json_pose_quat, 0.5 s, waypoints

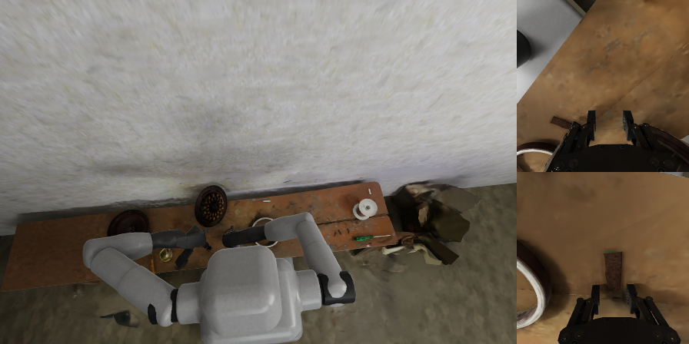R 253 79 19, 15 3 -99, -21 98 0, 33. L 223 223 122, 0 0 -100, 73 68 0, 33. Camera 43 -36 1393, 39 -3 -92, -10 -100 -1
{"right": {"position": [0.253, 0.079, 0.019], "rotation": [0.077, -0.103, 0.992, 0.009], "gripper": 0.033}, "left": {"position": [0.223, 0.223, 0.122], "rotation": [0.000, -0.401, -0.916, 0.002], "gripper": 0.033}}

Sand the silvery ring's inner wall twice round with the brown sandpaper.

{"right": {"position": [0.251, 0.081, 0.014], "rotation": [0.080, -0.108, 0.991, 0.009], "gripper": 0.034}, "left": {"rotation": [0.000, -0.400, -0.916, 0.002]}}
